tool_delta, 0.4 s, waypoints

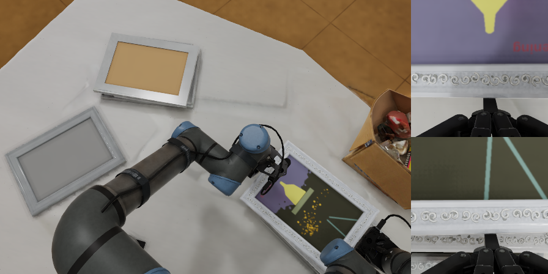R 484 1054 -12, -4 97 22, 65 -14 75, 1. L 189 1056 245, 22 98 -1, -65 14 -74, 1. Camera 1148, 0 95 31, 100 0 0

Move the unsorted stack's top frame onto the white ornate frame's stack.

R475495496500500502499 L531497506499502503499
